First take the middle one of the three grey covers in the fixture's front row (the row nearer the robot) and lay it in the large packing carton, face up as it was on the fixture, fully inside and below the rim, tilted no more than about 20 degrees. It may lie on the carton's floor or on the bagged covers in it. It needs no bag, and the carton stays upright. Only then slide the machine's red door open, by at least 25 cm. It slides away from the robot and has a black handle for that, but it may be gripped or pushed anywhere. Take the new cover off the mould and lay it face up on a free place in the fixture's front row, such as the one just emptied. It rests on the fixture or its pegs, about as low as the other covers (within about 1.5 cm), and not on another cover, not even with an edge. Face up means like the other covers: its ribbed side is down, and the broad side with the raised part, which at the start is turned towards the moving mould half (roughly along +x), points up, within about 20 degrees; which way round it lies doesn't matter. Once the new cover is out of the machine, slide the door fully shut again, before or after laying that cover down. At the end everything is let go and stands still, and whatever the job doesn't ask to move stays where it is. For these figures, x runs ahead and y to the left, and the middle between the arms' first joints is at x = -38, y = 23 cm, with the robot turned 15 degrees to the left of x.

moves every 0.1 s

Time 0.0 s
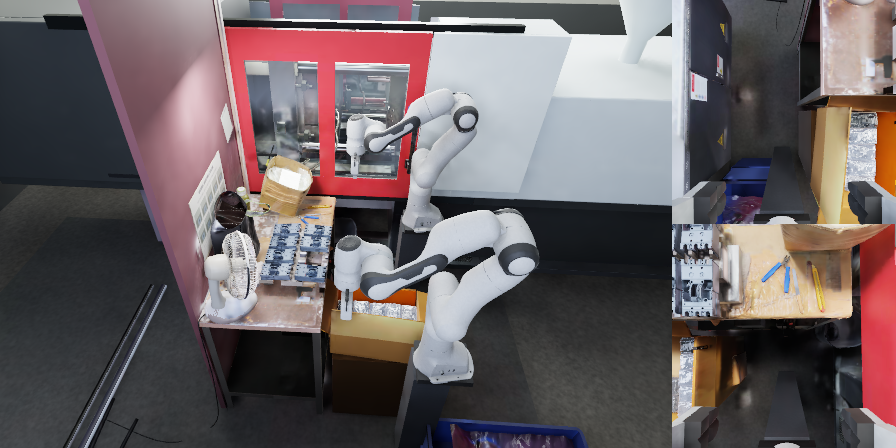C540 R526789691502600498509502600079e639703684 L511788482499600502505498600078e627704474

L498504517500500500464
L496507534500500500464
L494513558500500500480
L492518576
L490522585500499499508
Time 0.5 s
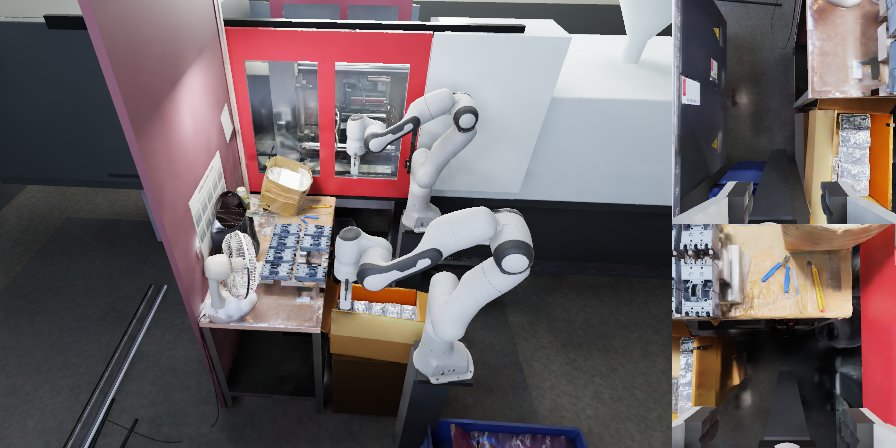C540 R526789691502600498509502600078e639703684 L510790497497600501506499600043e623703474

L488524588
L486524588501499497500
L485525588501499497500
L485525589501499496500
L485525590502498496500
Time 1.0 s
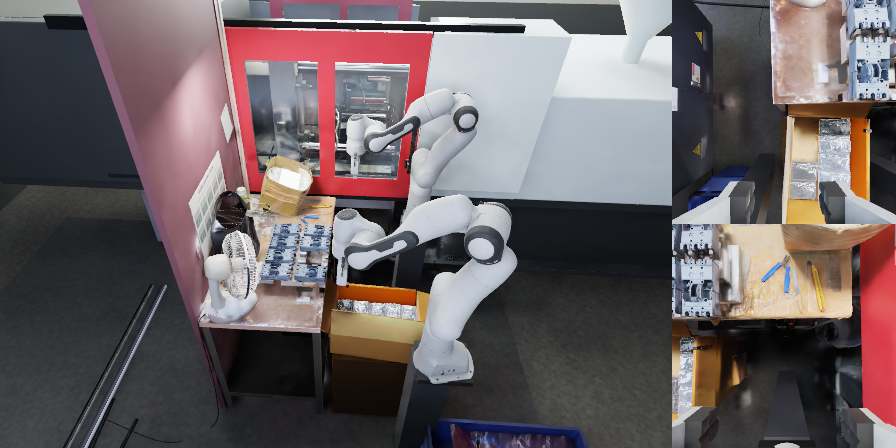C540 R526789691502600498509502600078e639703684 L508796527497600500507501600041e608698479

L485525591502498496500
L485526591502498497500
L484526591501498497500
L484527590
L483527591
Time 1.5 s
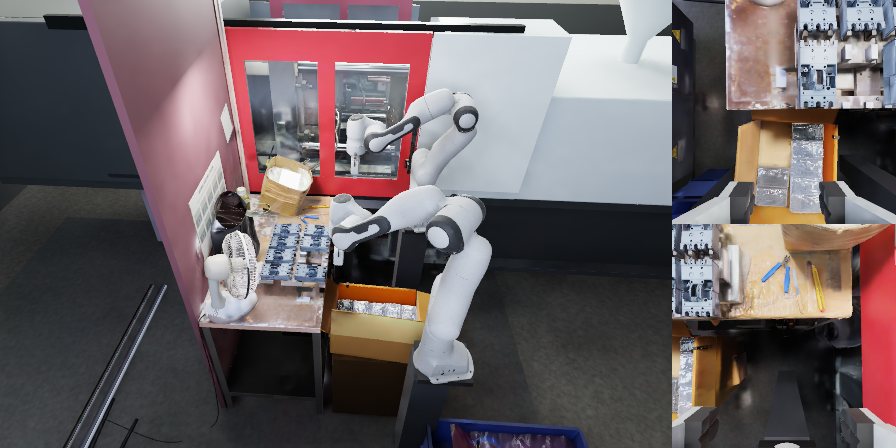C540 R526789691502600498509502600078e639703684 L505802558497600501506500600041e586698488

L483528592
L483528592
L483529593500499497500
L483529592500499497500
L483529591499499497500
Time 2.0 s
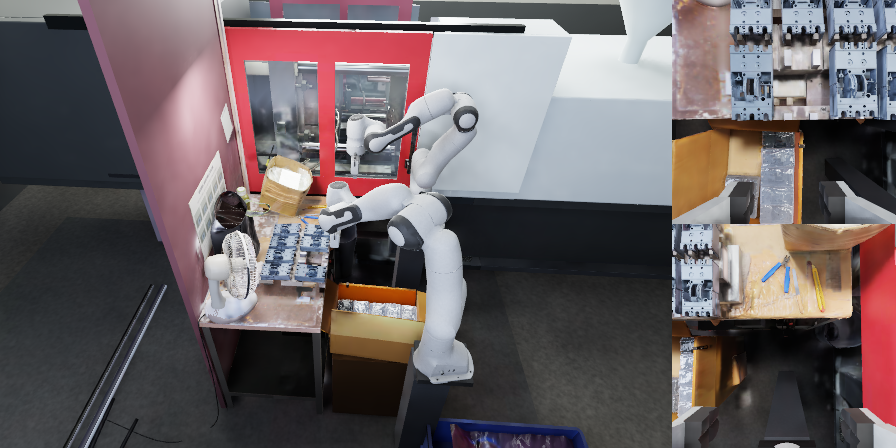C540 R526789691502600498509502600078e639703684 L501809590497600502507498600041e563706499

L484527583498499497500
L484525574498499497500
L485522560497498498500
L486519549497498499500
L488514532497498499500
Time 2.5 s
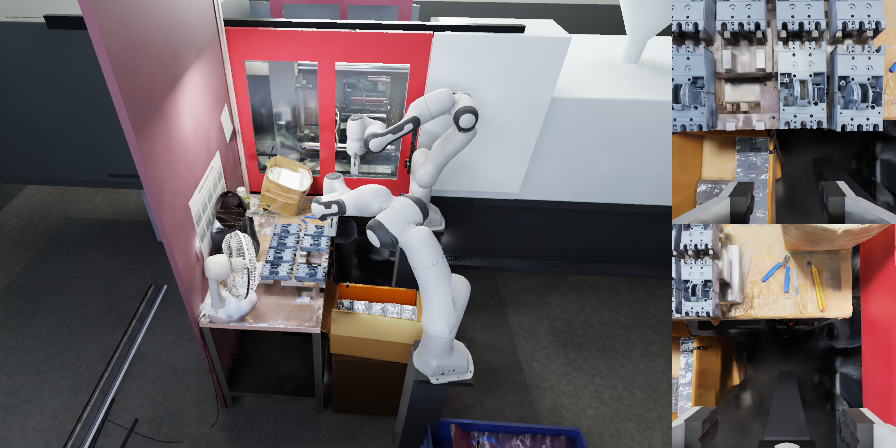C540 R526789691502600498509502600078e639703684 L498815613500600502507498600041e551719512

L491510519
L493507509
L494505504
L495504502
L497504502
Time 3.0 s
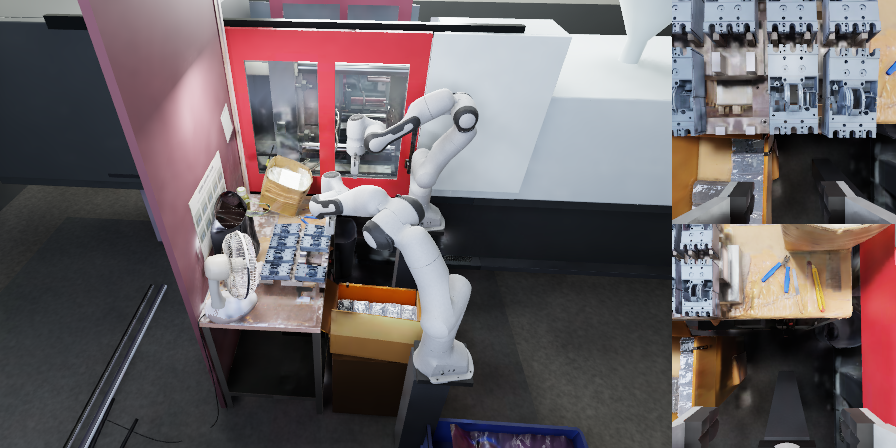C540 R526789691502600498509502600078e639703684 L497816616501600502507498600041e548723515

L498504503
L499504503
L500503502
hold
hold
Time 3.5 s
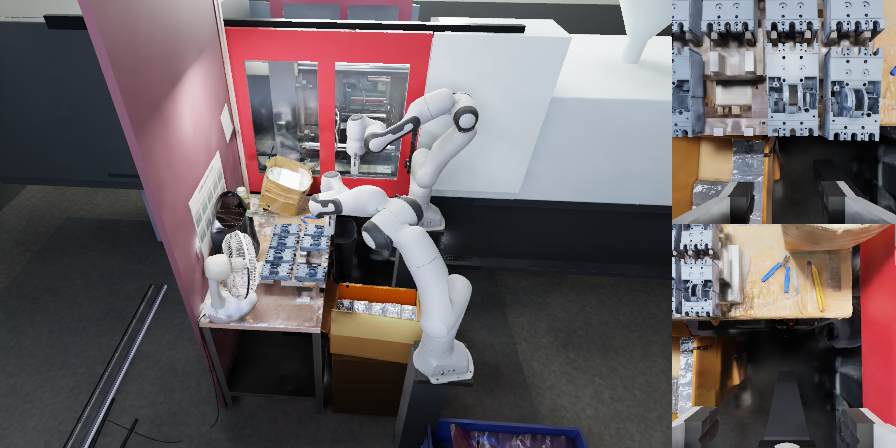C540 R526789691502600498509502600078e639703684 L496818617500600500506500600041e548725517

L499499499
L500498499
L500499499
L501499499
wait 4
L487505502
L474510505
L470512507
L463520511
L460525514
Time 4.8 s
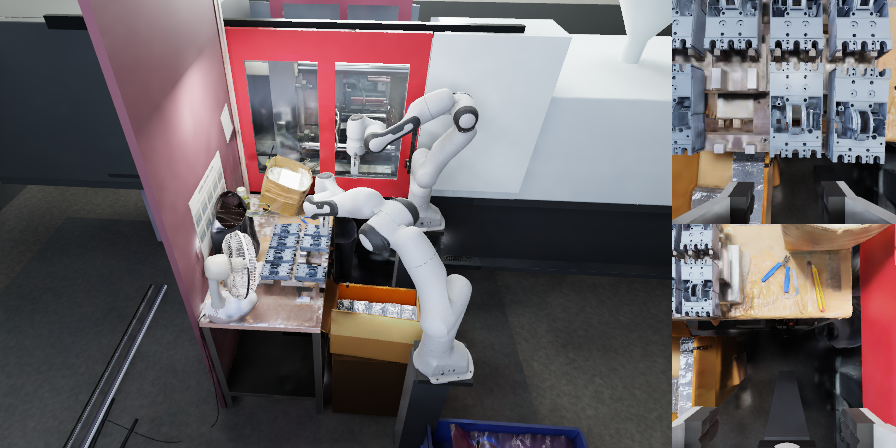C540 R526789691502600498509502600078e639703684 L488820617499600499504501600041e545729519

L465524514
L471532514
L477539513
L485540511
L490539509
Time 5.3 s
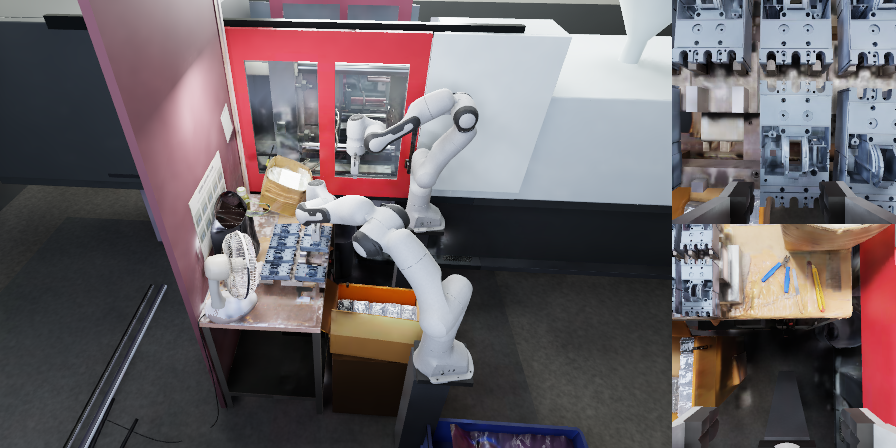C540 R526789691502600498509502600078e639703684 L480831618501600498504502600041e540739523

L493532509502502500500
L494526508503502501500
L494519508503502501500
L494515507503502502500
L494511507503502502500
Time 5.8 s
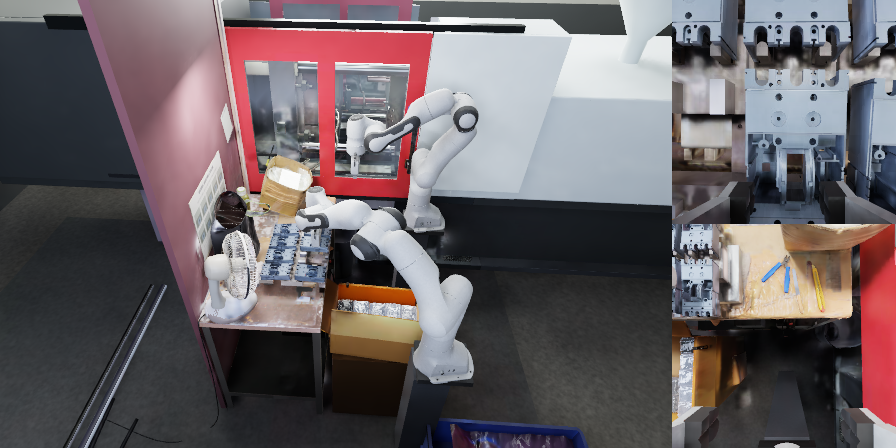C540 R526789691502600498509502600078e639703684 L480840619501600498504502600041e538744525

L494510506503502502500
L495507506503502501494
L495505506502502501494
L495504506502502501489
L495504505502502501489
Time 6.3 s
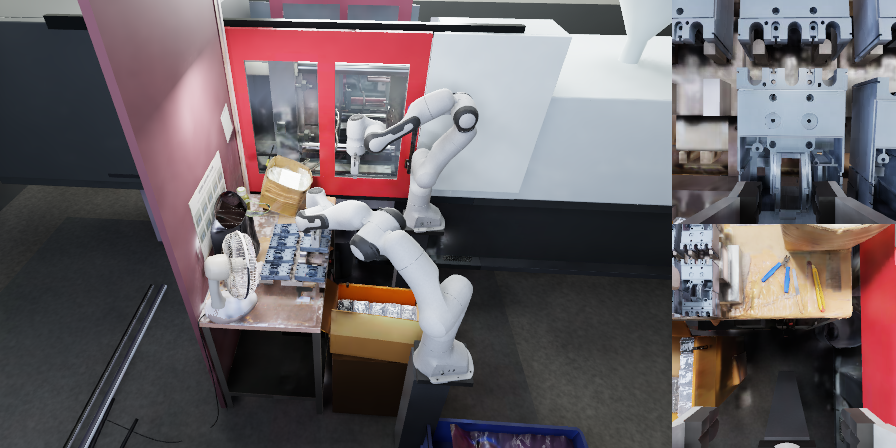C540 R526789691502600498509502600078e639703684 L480841619501600498504502600032e538745526

L495504505502502501494
L496504504502501501490
L497503503502501500489
L498502502501501500490
L499502501501500500494
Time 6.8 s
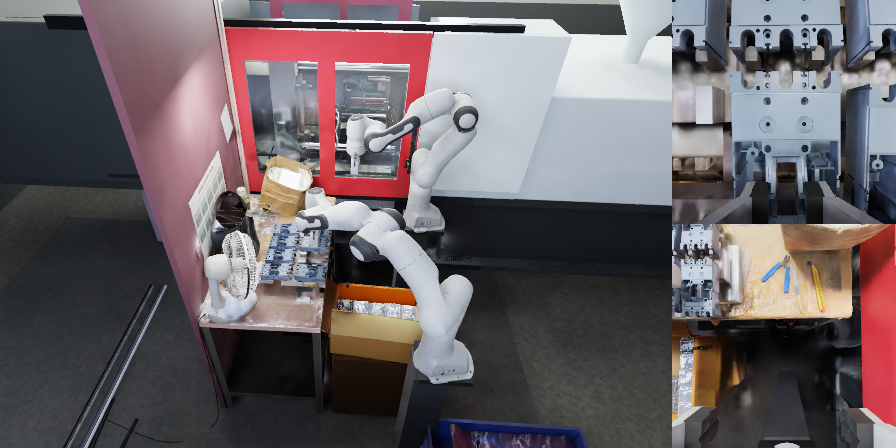C540 R526789691502600498509502600078e639703684 L479841620500600500506500600020e538745526

L500502501501500500494
L500497500501500500494
L501492500500500500504
L501484500
L501477499
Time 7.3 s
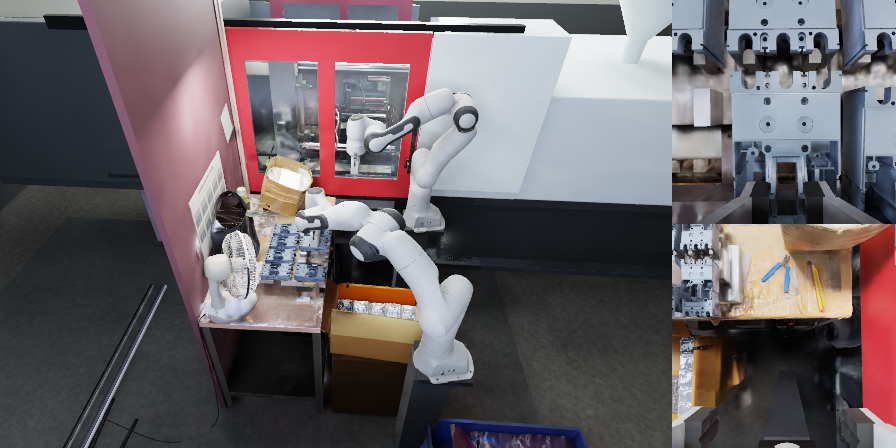C540 R526789691502600498509502600078e639703684 L478841621499600501506499600020e538745526

L501465499
L503456497
L505460496
L507467496
L510477495499499497500
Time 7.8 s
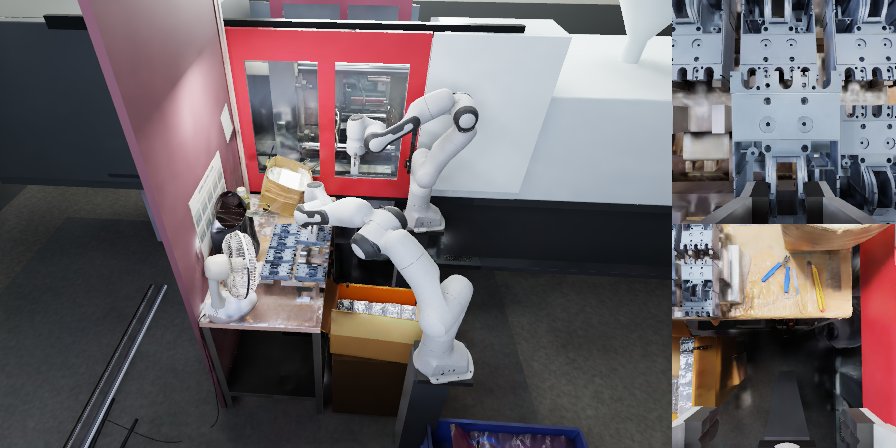C540 R526789691502600498509502600078e639703684 L476833622497600501506499600020e539743525

L510485494499499496500
L510488494498499496500
L510489494498499496500
L509489494499500497500
L506490496
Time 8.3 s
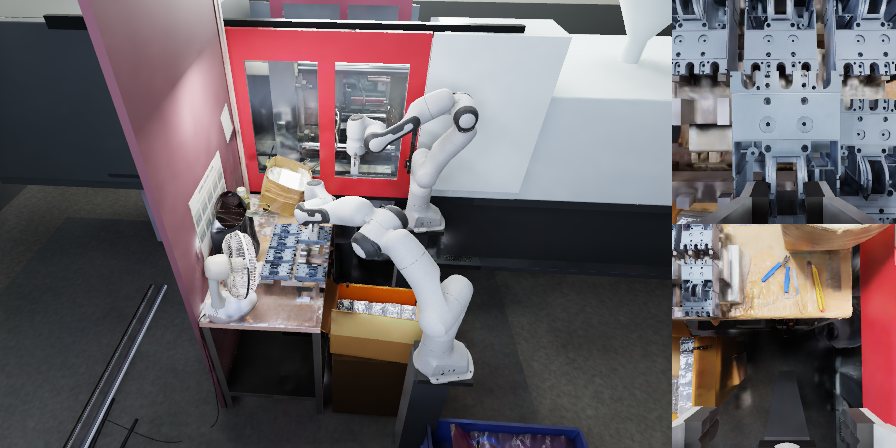C540 R526789691502600498509502600078e639703684 L478830622499600500506500600020e539742525

L504493496
L502498495
L501501496
L500503497
L500503499
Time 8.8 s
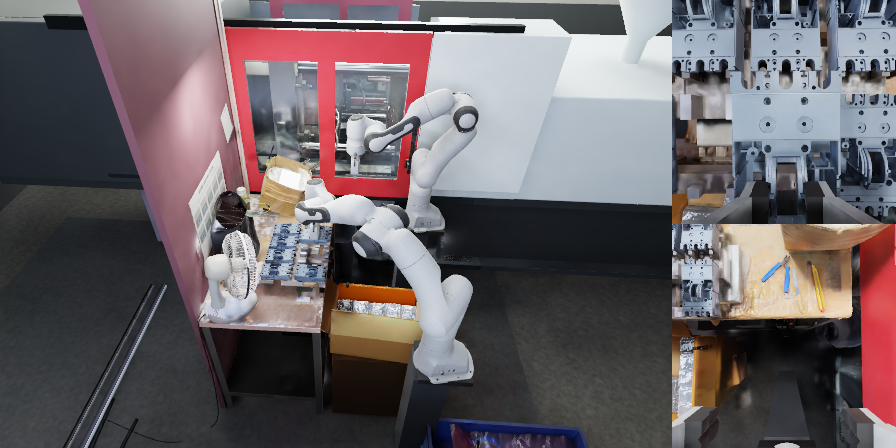C540 R526789691502600498509502600078e639703684 L479829620500600500506500600020e540740524

L499501501
L499500503
L499499503
L499500503
L498500503
L498500502
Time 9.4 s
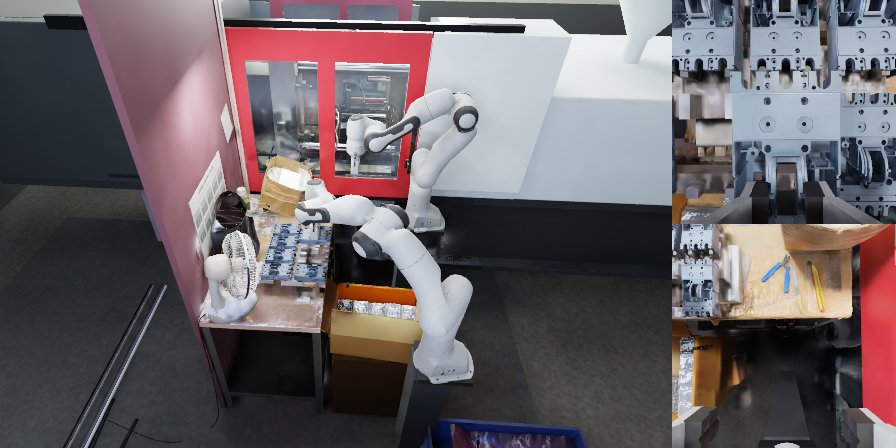C540 R526789691502600498509502600078e639703684 L479829620500600500506500600020e540739524

hold
hold
hold
L514498490500507500500
L529496479500514500500
L546495465500522500500
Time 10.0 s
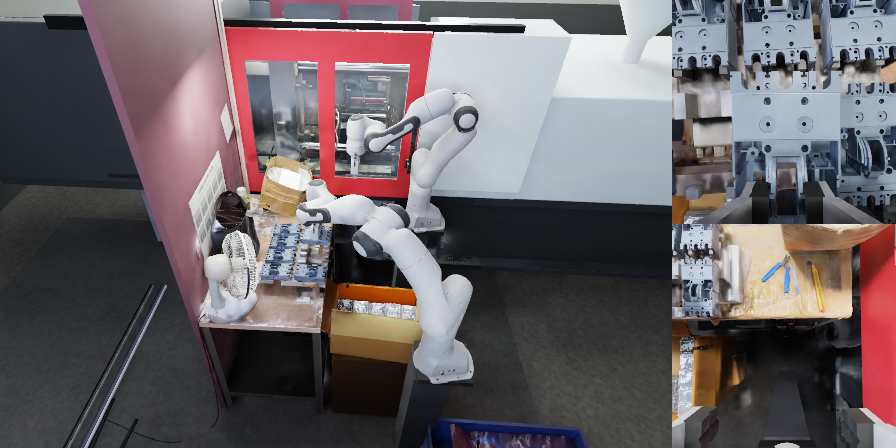C540 R526789691502600498509502600078e639703684 L482829619501600502514498599020e541737522

L558494453499527500500
L564495445499531501500
L565498441499532502500
R509486507501508504484 L564503441499533502500
R518472513502516508484 L561507442499533502500
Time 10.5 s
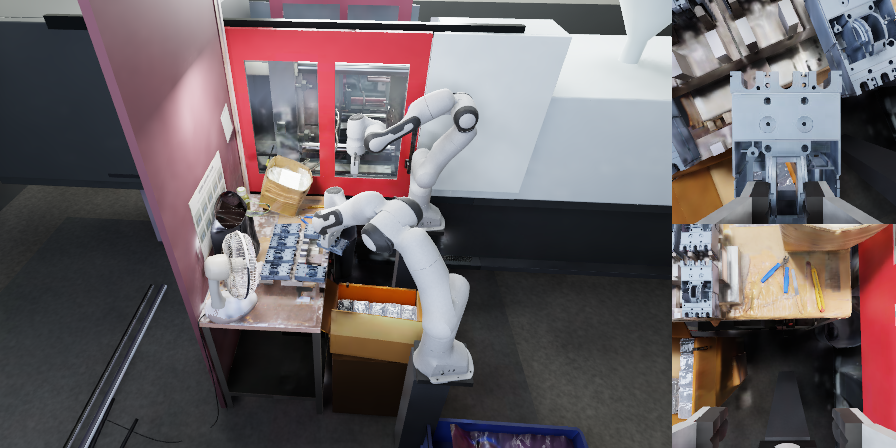C540 R526788691501600498511502599060e641705683 L503830605502600502550497587020e548721511

R528458520503525511500 L558512445499533502500
R538449524504529513508 L555515448499533502500
R544447524506531514500 L552519452500533502500
R547450523507532515500 L550522454500534503500
R548454522508533514500 L547527457500534503500
